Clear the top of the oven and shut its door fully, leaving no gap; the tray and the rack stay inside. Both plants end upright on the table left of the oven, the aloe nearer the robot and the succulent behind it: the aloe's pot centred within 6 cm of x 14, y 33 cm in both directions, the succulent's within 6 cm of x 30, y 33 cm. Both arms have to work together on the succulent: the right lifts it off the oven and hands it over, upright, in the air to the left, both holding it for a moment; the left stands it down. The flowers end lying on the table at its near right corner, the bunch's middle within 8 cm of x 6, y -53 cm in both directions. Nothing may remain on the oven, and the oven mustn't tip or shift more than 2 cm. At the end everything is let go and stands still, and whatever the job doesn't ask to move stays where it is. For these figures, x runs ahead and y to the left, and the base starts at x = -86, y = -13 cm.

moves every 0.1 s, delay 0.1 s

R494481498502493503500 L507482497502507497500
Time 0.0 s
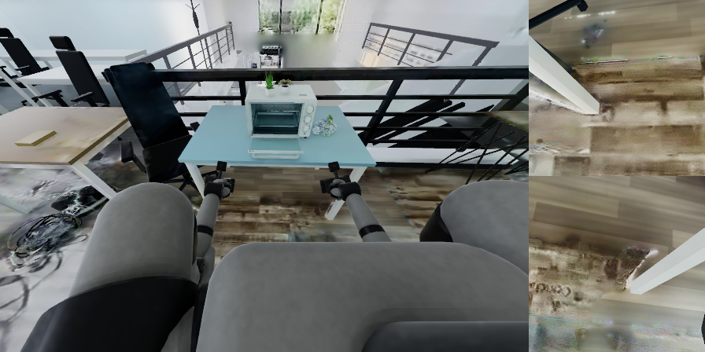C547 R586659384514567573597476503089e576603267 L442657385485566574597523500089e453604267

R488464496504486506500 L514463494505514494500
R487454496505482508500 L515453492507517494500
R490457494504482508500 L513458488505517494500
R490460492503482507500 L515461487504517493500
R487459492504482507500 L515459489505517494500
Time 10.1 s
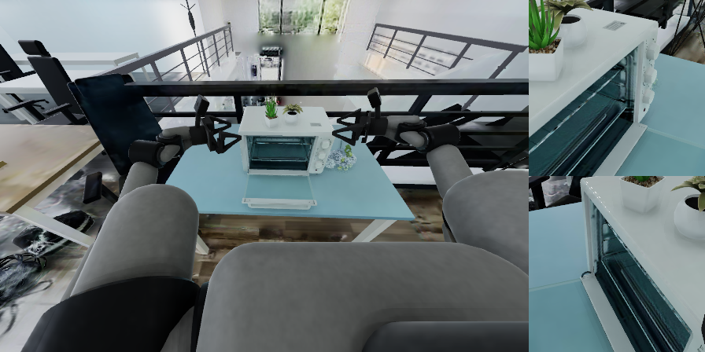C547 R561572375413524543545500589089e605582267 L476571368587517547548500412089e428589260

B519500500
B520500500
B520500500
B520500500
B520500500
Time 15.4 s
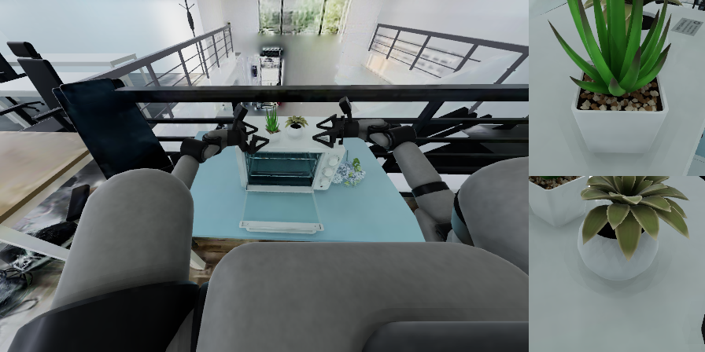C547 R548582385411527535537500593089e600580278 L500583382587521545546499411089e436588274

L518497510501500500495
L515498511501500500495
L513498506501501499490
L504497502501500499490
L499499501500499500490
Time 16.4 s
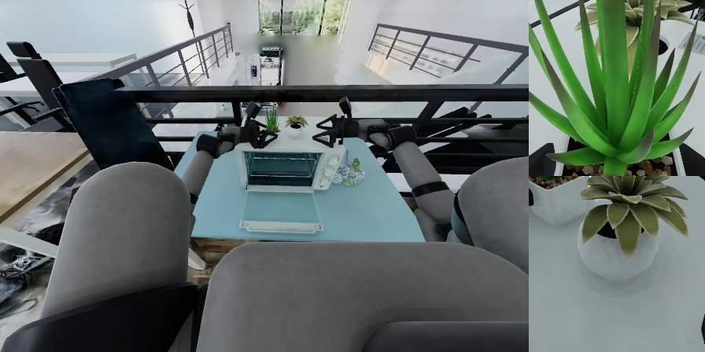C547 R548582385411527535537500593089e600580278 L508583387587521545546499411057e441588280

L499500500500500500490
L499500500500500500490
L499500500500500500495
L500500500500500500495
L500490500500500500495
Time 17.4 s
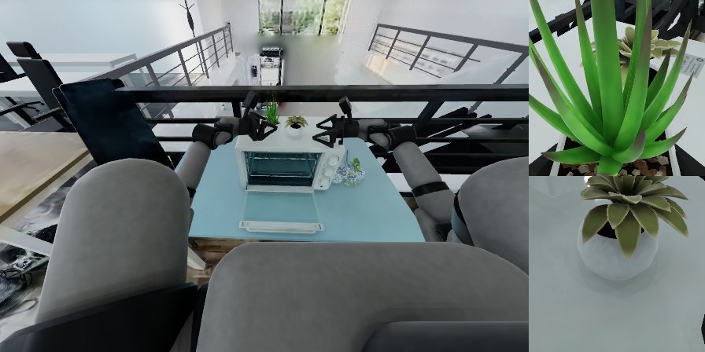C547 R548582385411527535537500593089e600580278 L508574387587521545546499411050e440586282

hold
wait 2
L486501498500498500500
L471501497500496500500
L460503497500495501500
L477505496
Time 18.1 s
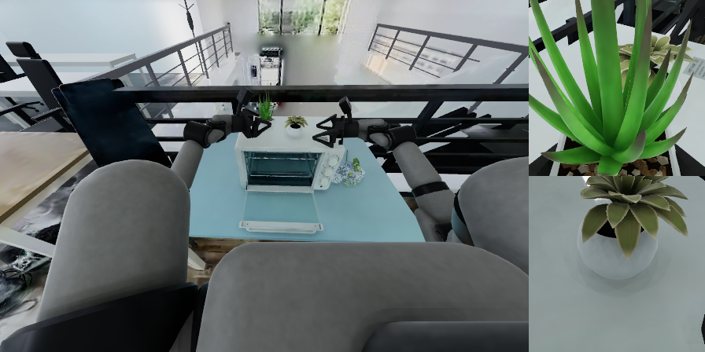C547 R548582385411527535537500593089e600580278 L500572387585520549550501413050e438585280

L479504495499498500500
L473501495499497499500
L462501496500495500500
L478505497
L480505495499498500500
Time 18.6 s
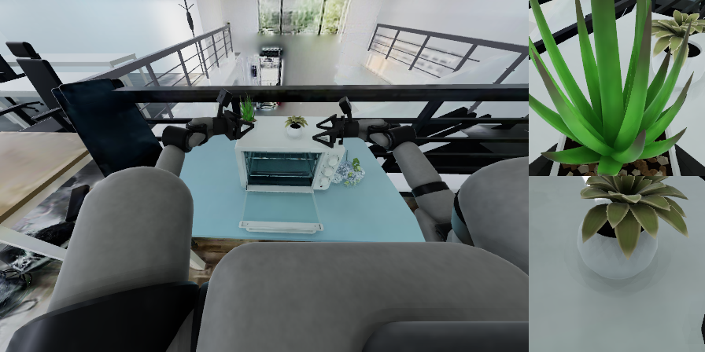C547 R548582385411527535537500593089e600580278 L486573385581521555556500417050e433586274

L472503495500497500500
L461501496500495500500
L478503497
L479503497500498500500
L472502496500497500500
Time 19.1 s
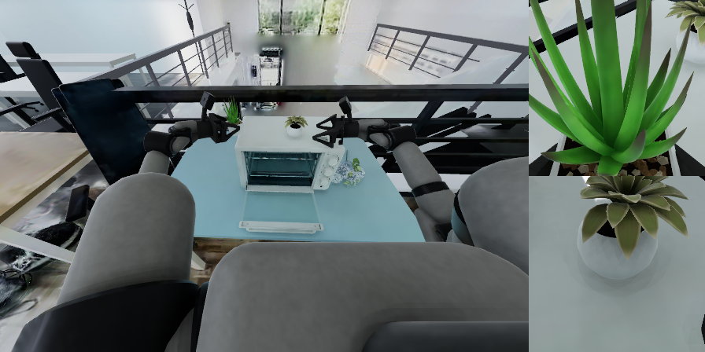C547 R548582385411527535537500593089e600580278 L473573384578521559561499420050e430587269

L461501496500495500500
L478504497
L479507497500497500500
L473509495501497500500
L462510495500495500500
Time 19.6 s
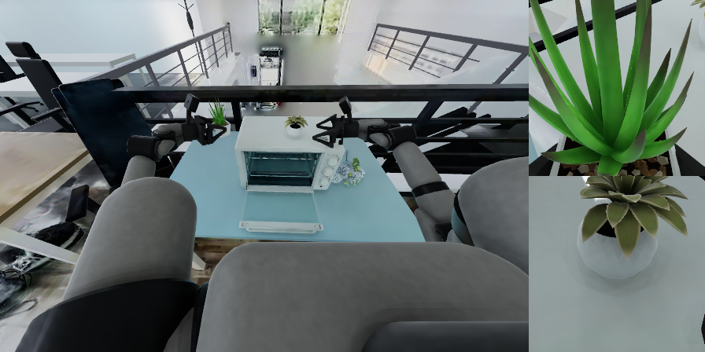C547 R548582385411527535537500593089e600580278 L459574383574521564566500425050e429587265

L477509497499497500500
L482513496500495500500
L478517495501493500500
L468523495500490500500
L481516497500494499500
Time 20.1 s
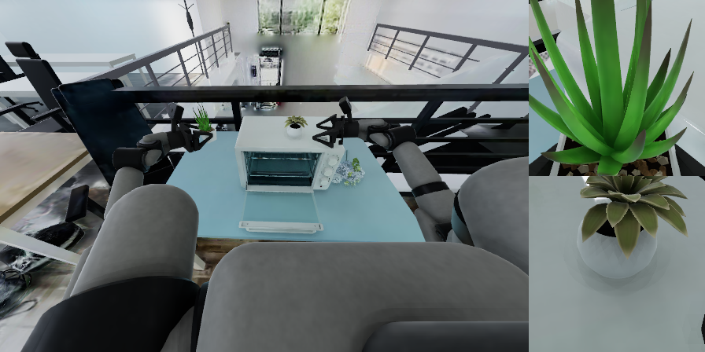C547 R548582385411527535537500593089e600580278 L446580380567521571573500431050e428589260

L483519497500494500500
L481524497501492500500
L476530496501489500500
L485524496499493499500
L486522496500494500500
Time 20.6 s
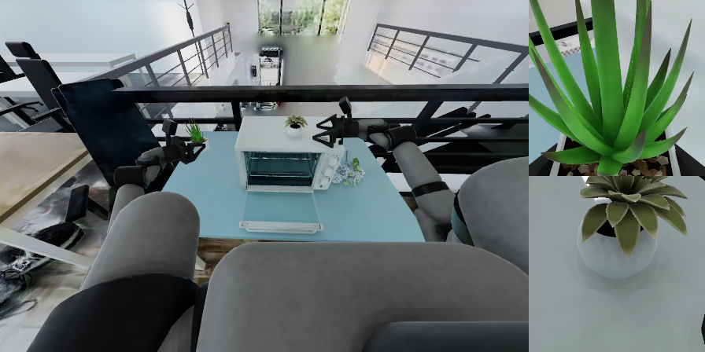C547 R548582385411527535537500593089e600580278 L436591379557521579581499441050e431593254

L481522497501492501500
L477530496501490500500
L484525496499493499500
L486523496500494499500
L483523497501492500500
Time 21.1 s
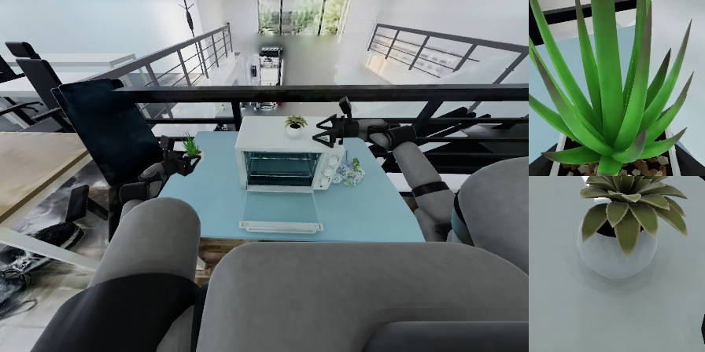C547 R548582385411527535537500593089e600580278 L428603377548521585587499451050e435597250

L478531495500490500500
L487524495499494500500
L488522496500494500500
L484524497501492500500
L479532495500490500500
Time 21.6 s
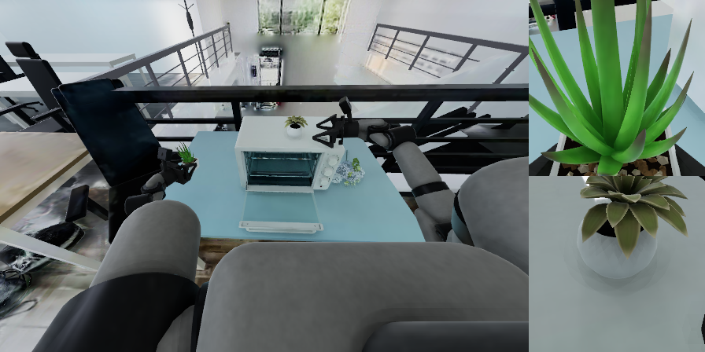C547 R548582385411527535537500593089e600580278 L420613376536521591593500463050e438600248

L488523496500494500500
L489521497500494500500
L485525497501492500500
L481531496501490500500
L489521497500494500500
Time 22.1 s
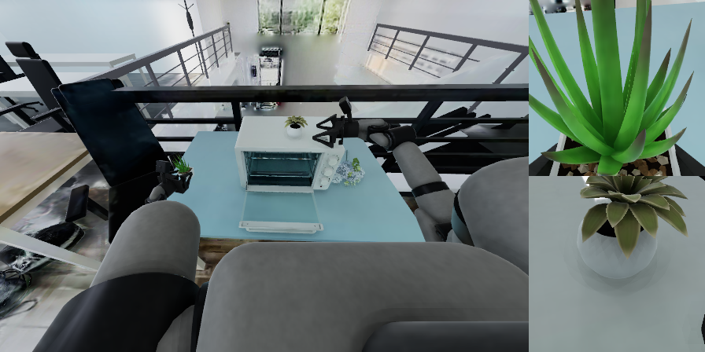C547 R548582385411527535537500593089e600580278 L411626373523521595597500477050e442602249

L493520500500497500500
L492524501501497500500
L491533499500496500500
L496523499
L499516502
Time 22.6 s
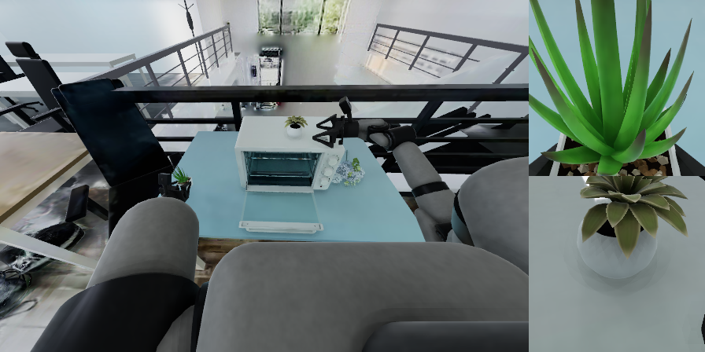C547 R548582385411527535537500593089e600580278 L406641371516523596599499484050e444602252

L500510505
L502513504
L504514501
L503510502
L503507503
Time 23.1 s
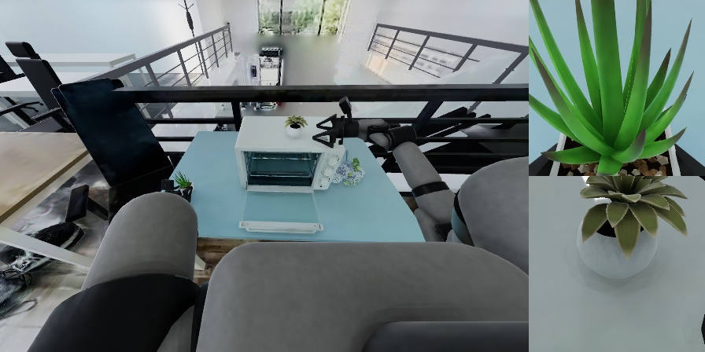C547 R548582385411527535537500593089e600580278 L404648371514522597599500486050e445602257

L504506503
L504506503
L504506502
L503506502
L504503502501500500531
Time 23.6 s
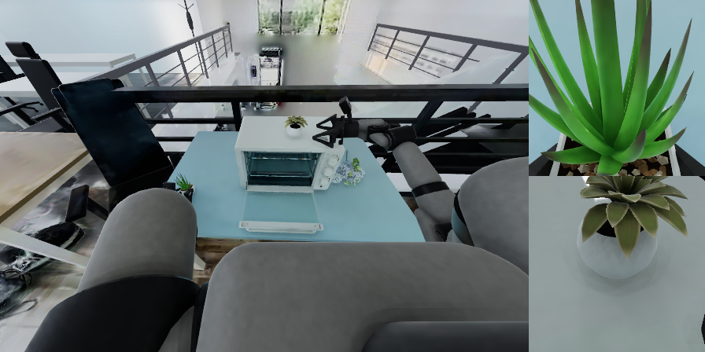C547 R548582385411527535537500593089e600580278 L404652372514522597599500486050e445601260

L504500503501500500531
L504500502501501500521
L503502500
L503501501
L504502500
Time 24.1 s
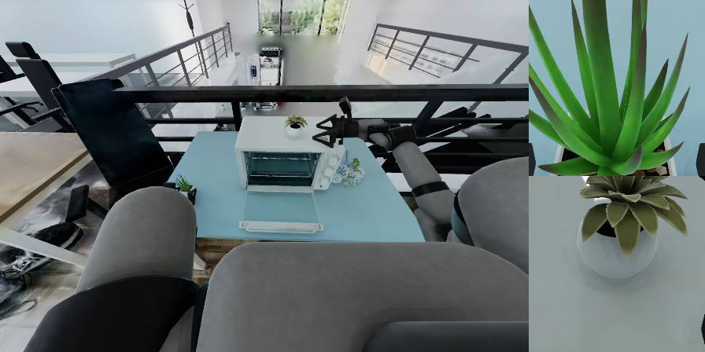C547 R548582385411527535537500593089e600580278 L404652372514521597599500486080e445600262

L503502500
L502501500
hold
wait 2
R490502504 L498498486500500500506
R480503508 L496496471500500500506
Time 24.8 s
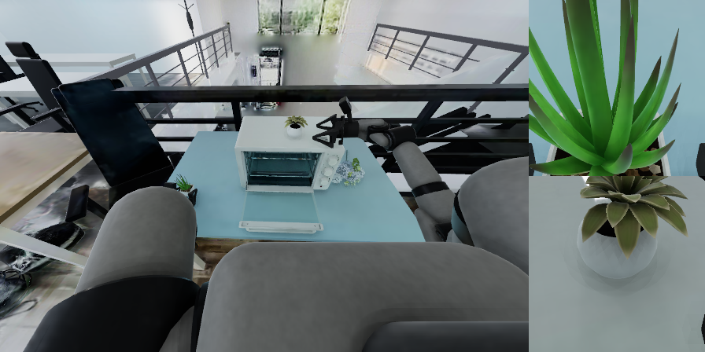C547 R548582385411528535537500593089e599580278 L405651372515520597599500485081e445601260

R481503508 L494501470
R482503509 L492501467497500500505
R481504511 L497489468498502499505
R483503507 L495487477
R486501506 L499485487498503501500
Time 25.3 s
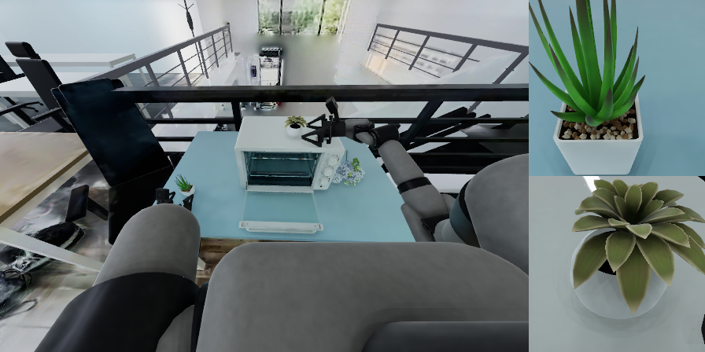C547 R538583389410527534535500593089e595581283 L404646359516520597599501483089e446604246

R488503507 L507476494497506500500
R488503505 L503473497499505501500
R489502505499500500495 L502473498499505501500
R490501507499501500495 L506472497498506499500
R491501505500501500491 L504476497499505500500
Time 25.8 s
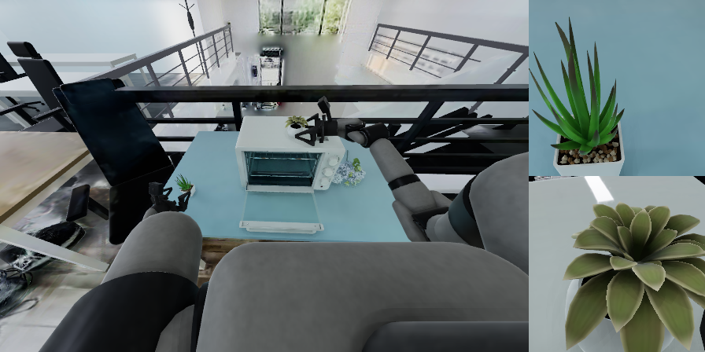C547 R532584391410527534536499593086e592581285 L407635357525522594597500475089e443603238

R495502502500500500491 L504474499499505501500
R500503501499500500491 L509471500498507500500
R501503501499501500491 L506474499499505501500
R500501500500500500491 L507475501499505501500
R500501500500500500491 L512473502498507499500
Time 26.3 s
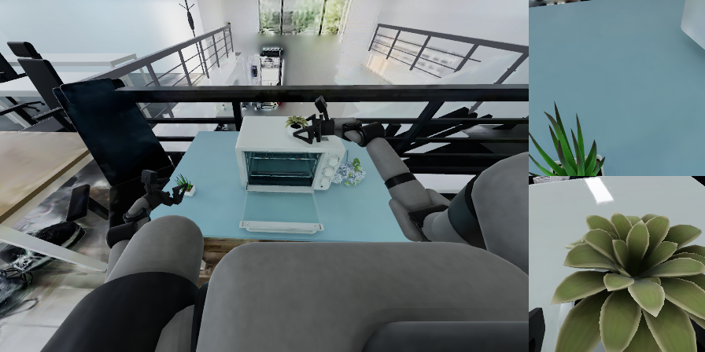C547 R531584392410527535536500593069e591580286 L410621358533523592594501466089e439600235

R500501500500500500491 L509476501499506500500
R500501500500500500491 L510475503499507501500
R499501500500500500491 L515472505499510500500
R500501500500500500495 L512474505500508501500
R500501500500500500495 L513473507500508501500
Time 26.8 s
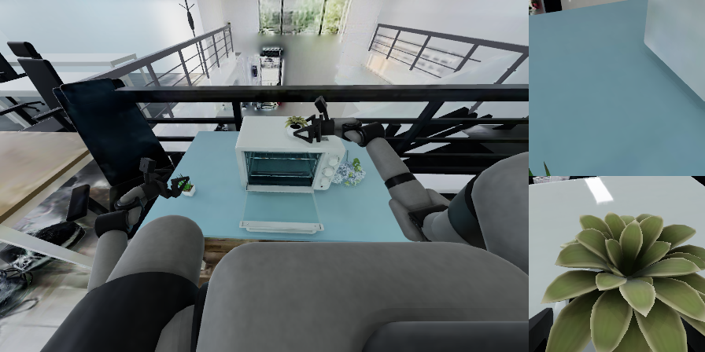C547 R531584392410527535536500593061e591580286 L416610359545525586589500454089e435597236

R500500500500500500495 L517474507499510500500
R500500500500500500506 L514477506499508501500
L514473508500508502500
L518473508499510501500
L515477507499508500500
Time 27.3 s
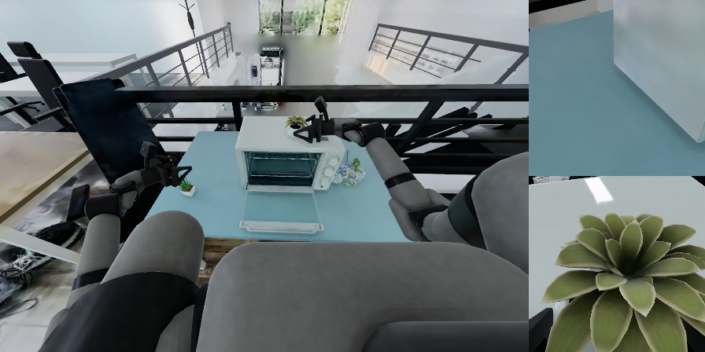C547 R531584392410527535536500593061e591580287 L423599362556526579581500442089e430593240

R500492500 L518473508500509500500
R500483500 L521471509499511500500
R501476500 L525466511499513501500
R499470500 L524461512500513502500
R501478502 L515477506499508501500
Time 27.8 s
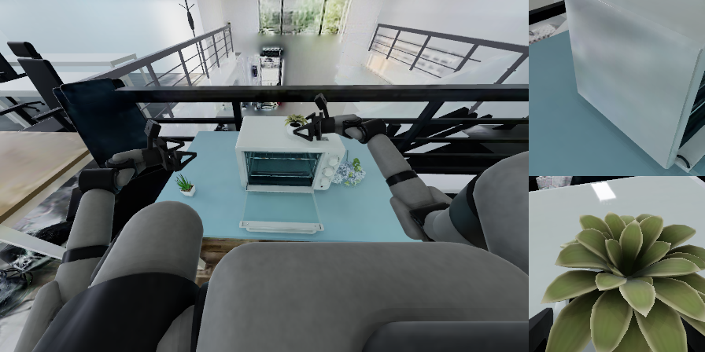C547 R530581392410528534535501594061e591579287 L433584366569527567569500428089e424588247

R503487502 L505491502
R503495501 L499502499
R502496501 L500502499
R502495501 L500502499
R502496501 L500502499
R502496501
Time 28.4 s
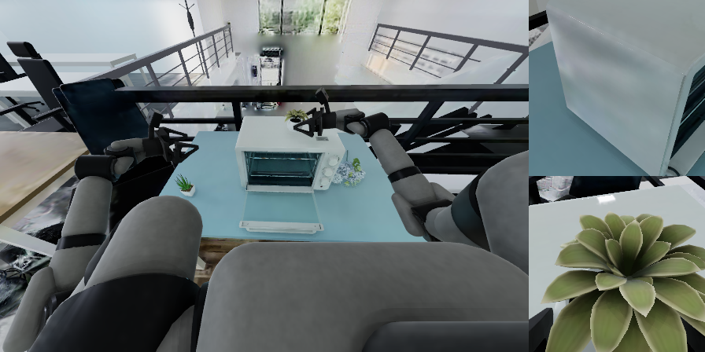C547 R530577392410528534535500594061e592578288 L436580368572527563566501425089e422584251

R501497500
R500498500
hold
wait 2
R499499499500498500500 L514495503500504500500
R498498497500496500500 L527489507500508500500
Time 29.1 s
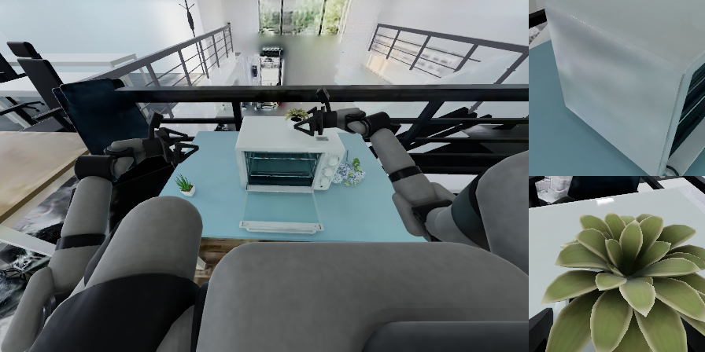C547 R530576392410528534536500593061e592578288 L437580368573528563565500424089e422584252

R497497496500495500500 L532485509501510500500
R497498496500494500500 L531479510502510501500
R496500495499494500500 L534481510502510501500
R496499495499494500500 L532483510502509500500
R495499495500494500500 L531484510502509500500
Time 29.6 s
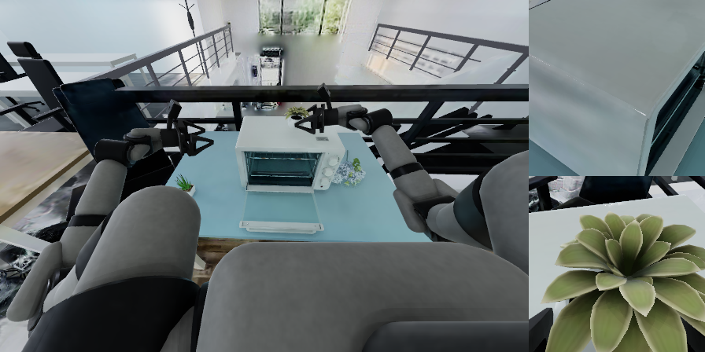C547 R530574391408527529530500595061e592576289 L452576371582528550552498415089e420580259

R495500495500493500500 L533485510502509501500
R494501494500494499500 L531487510502508501500
R495500495500494499500 L531488511502509501500
R494500494499493500500 L533490512502511500500
R496499495499494500500 L533489511502511500500
